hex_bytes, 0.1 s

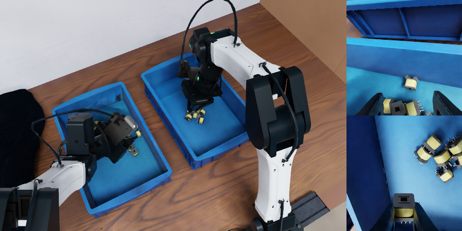R 54 724 482, -26 96 -11, 89 28 35, 14. L -134 754 413, 51 55 66, 67 22 -71, 45. Camera 834, 0 85 53, 100 0 0

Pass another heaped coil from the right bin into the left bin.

8347CC7BD84D801794E858A680E8267E186C7F181C
